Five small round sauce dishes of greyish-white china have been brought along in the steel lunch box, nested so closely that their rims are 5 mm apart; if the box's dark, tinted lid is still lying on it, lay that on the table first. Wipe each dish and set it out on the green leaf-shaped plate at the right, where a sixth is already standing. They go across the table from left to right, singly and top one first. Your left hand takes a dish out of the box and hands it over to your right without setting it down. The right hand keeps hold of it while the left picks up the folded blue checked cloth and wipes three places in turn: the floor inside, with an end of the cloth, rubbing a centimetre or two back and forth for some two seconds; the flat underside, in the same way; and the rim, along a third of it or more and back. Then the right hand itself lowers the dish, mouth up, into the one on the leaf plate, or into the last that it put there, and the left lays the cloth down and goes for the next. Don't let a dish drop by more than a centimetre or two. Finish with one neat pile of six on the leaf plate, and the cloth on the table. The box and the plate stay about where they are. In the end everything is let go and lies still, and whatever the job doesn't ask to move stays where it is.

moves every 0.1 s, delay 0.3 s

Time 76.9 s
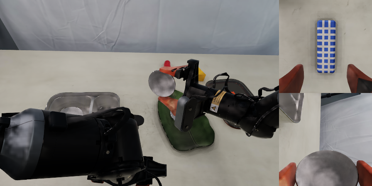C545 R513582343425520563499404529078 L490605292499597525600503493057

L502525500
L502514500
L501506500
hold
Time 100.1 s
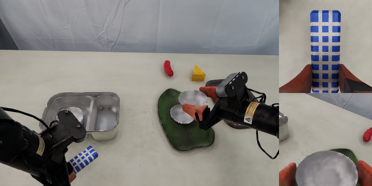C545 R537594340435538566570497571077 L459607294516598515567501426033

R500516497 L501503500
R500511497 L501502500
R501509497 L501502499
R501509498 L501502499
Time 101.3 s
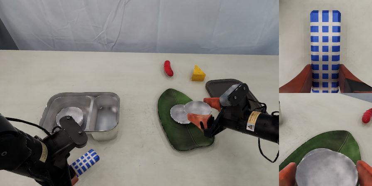C545 R541603340436542564571502570077 L459611294517597517567501426033

hold
hold
hold
hold
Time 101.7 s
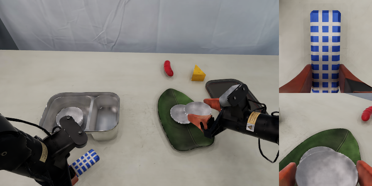C545 R542603340436543564572502570077 L459611294517597517568501426033

R496500501
R492500503
R486502508 L500501500
R480504513 L500501500499500501490
R479507516 L500506500
R480510516 L500510500499500502490
R487512513 L500514500498500502490
R493513509 L500517500
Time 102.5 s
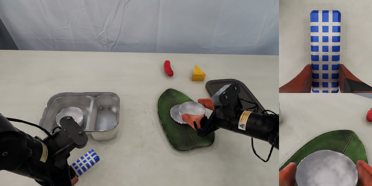C545 R537605341436544563571503570077 L459611294516597516568501426033

R497509506 L499517500498499502490
R498504505503499501490 L500516500
R498499505503499502490 L500510500
R498498504503499501490 L500506501
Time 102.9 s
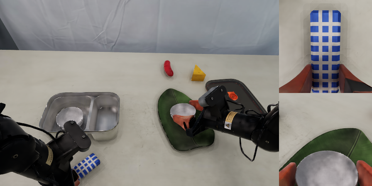C545 R533611344437545563572503570077 L459616294514598514568501427033

R499497503502500501514 L500502501500500501520
R500497503502500501512 L500501500500500501520
R499497503501500501508 L500500500500500500514
R499498503
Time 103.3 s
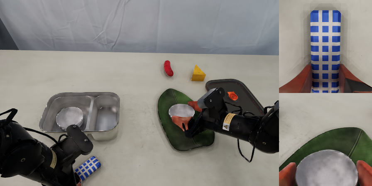C545 R532612344436544563571503570079 L459619294513598513568501427036

R500498502
R500498501
hold
hold
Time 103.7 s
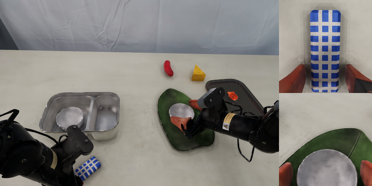C545 R532611345436543564571502570089 L459619294512598513569501427052

hold
R500495501 L500493500
R500491501 L500485500
R497480498502499499500 L500468500
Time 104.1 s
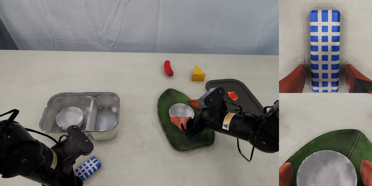C545 R532611345436543564571502570089 L459619294512598513568501427052

R494471494503498498500 L500455500
R485467485507497497508 L498447506499500500540
R478469475508496496508 L494445511499501501540
R469473466511495495500 L489455523500503501527
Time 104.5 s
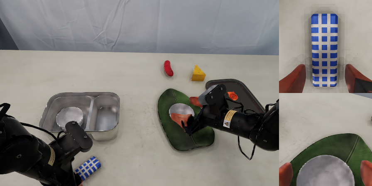C545 R532607346436541565572501570089 L459614294513598514568501427052

R467473465514495494500 L485465533500504500508
R464473463517495494500 L481480545500505499500
R463470462519495494500 L479490553499506498500
R465470464518496495500 L478497557499506498500
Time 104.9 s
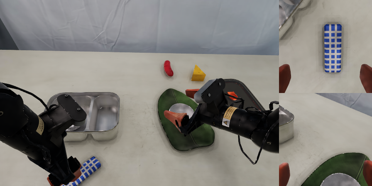C545 R524596339434537565568492573096 L457598300513598514567501426092

R468472467517496495500 L479499559499507498500
R474477473514497496500 L481501554499506498500
R480482477511498497500 L483504548499506498500
R489490485507499497500 L488507534499504498500
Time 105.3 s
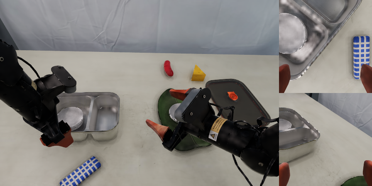C545 R510587327431528567561473575096 L451595318516598513564500423093

R496495490504500498500 L492510523499503499500
R501499495 L497507512
R502501496 L500504505
R502501496 L501500503
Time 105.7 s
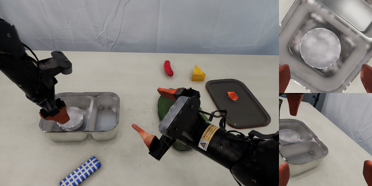C545 R503581321429521567557462573096 L445597333518598512559499420093

R502500496 L501498503
R502500496 L501498502
R501500497 L501498503
R501501498 L501498502
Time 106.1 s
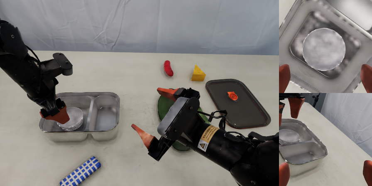C545 R503581321430521568558461572096 L444599334518598510558498419093

hold
hold
hold
hold
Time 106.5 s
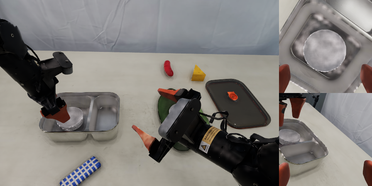C545 R503581320429521568557461572096 L445599335519598511558498419093

L502501501499500501500
L504502502498500502500
L507509504496500504500
L509515504495500507500
L508521503495500507500
L506525501495500506500
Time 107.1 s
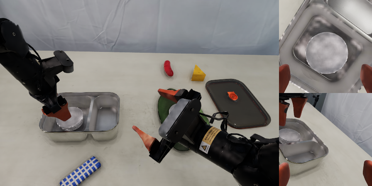C545 R503581320430522568557461572096 L445599337518598511559498419093

L503525500497500504500
L502524500
L501518501
L500514499
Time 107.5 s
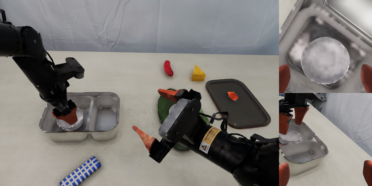C545 R503581320430522568557461572096 L448606337513599505559497419093

L500509497
L500506497
L500504497
L500504497
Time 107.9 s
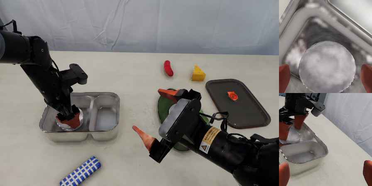C545 R503581320430522568557461572096 L448610338512599505559497419093

L500504496
L500503496
L500503497
hold
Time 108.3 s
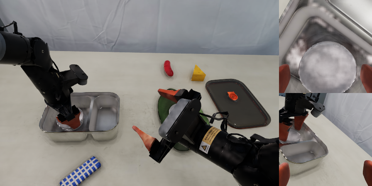C545 R503581320430522568557461572096 L448611338512599505559497419093

hold
hold
hold
L500500500500500500472
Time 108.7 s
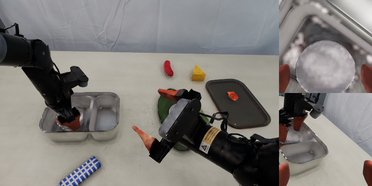C545 R503581320430522568557461572096 L448612338511599505559497419093

L500500500500500500472
L500500500500500500484
L500500500500500500489
L500500500500500500489
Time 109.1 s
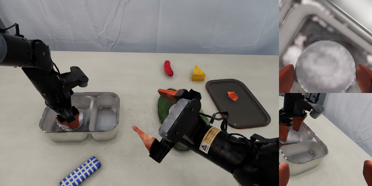C545 R503581320430522568557461572096 L448612337511599505559498419079

L500500500500500500489
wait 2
L500496500
L500493500
L500485500
L500477500
L501469501
L501465502
L508465500503501498490
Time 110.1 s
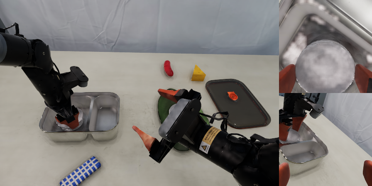C545 R503581320430522568557461572096 L448611337511599504559497419077

L515466498505502496490
L528470496507504494490
L539473494509505492490
L551475492511506490490
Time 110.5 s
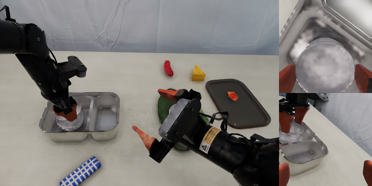C545 R503581320430522568557461572096 L449602337511599506558498419077

L558476490512506489490
L563475490513506489490
L565474490513505488490
L562475490512504488490
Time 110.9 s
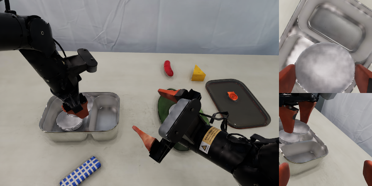C545 R503581320430522568557461572096 L461595335518597513552502415077

L559476491512504489490
L549478493510503490490
L542479495509503492490
R497501503 L528481499507501494490
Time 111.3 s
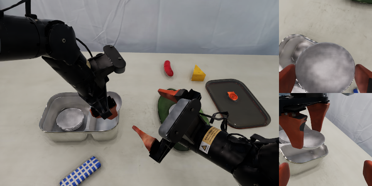C545 R503581320430522568557461572096 L481590331529593524546508412077

R494502505 L520483502505500496490
R488503511 L511487504504500497490
R482504517 L506489504503500497490
R479504520 L504491504502500498490
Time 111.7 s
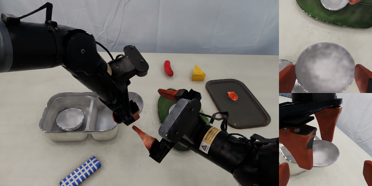C545 R503581320430522568557461572096 L493587328535589528544511411077

R478505520 L503491504502500498490
R482505516 L503491504502500498490
R485505513 L503492504
R490504508 L503493503
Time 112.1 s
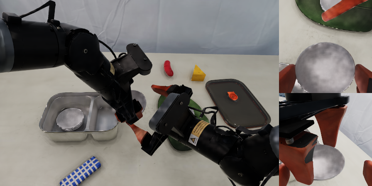C545 R499582325430521568557461572096 L494586328536589529544512411077

R494503505 L502495502
R496502502 L501496502
R497502502 L500497501
R497501502 L500498501
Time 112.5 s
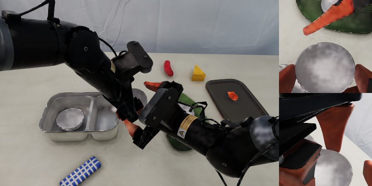C545 R495583328430521568557461572096 L495585329537588530544512411077

R496501502
R497501501
R498501501
hold
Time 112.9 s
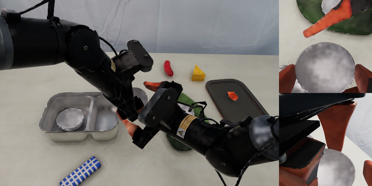C545 R495583329430522568557461572096 L495584329537588531544512411077

hold
hold
hold
R500500500500500500483
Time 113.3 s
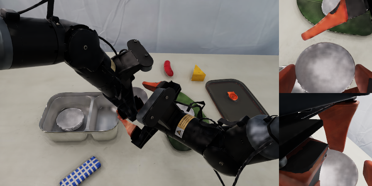C545 R494583329430522568557461572096 L495584329537588531544512411077

R500500500500500500483
R500500500500500500491
hold
hold
hold
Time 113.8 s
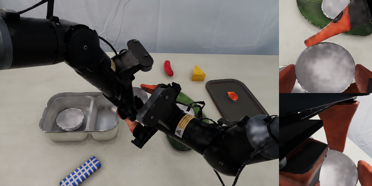C545 R494583329430522568557461572080 L495584329537588531544512411077

R500500500500500500486
R500500500499500500486
R500500500500500500489
R500500500500500500489
R500500500500500500489
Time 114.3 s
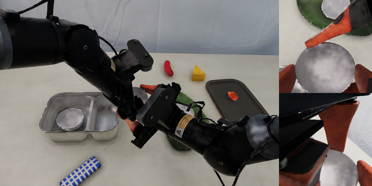C545 R494583329430522568557461572078 L495584329537588531544512411077

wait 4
L500500500500500500514
L500500500500500500510
L500500499500500500506
hold
hold
